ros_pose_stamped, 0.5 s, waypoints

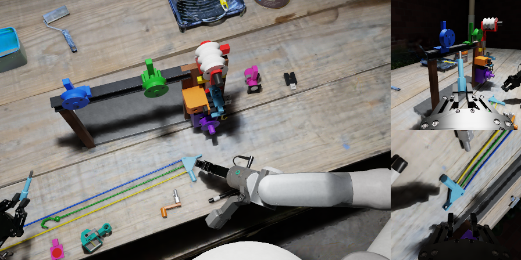R 399 -85 81, 57 39 -72, 35 68 65, 26. L 391 341 288, 60 -78 16, -79 -61 0, 12. Camera 119 34 1067, 37 -12 -92, -31 -95 0
right_pose: {position: {x: 0.3987, y: -0.0848, z: 0.0815}, orientation: {x: 0.273, y: 0.886, z: 0.294, w: 0.232}}
right_gripper: {position: 0.0263}
left_pose: {position: {x: 0.3906, y: 0.3409, z: 0.2882}, orientation: {x: 0.580, y: -0.287, z: 0.684, w: 0.336}}
left_gripper: {position: 0.0122}

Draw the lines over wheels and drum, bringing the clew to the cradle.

right_pose: {position: {x: 0.3915, y: -0.0708, z: 0.0785}, orientation: {x: 0.150, y: 0.950, z: 0.186, w: 0.201}}
right_gripper: {position: 0.0269}
left_gripper: {position: 0.0000}
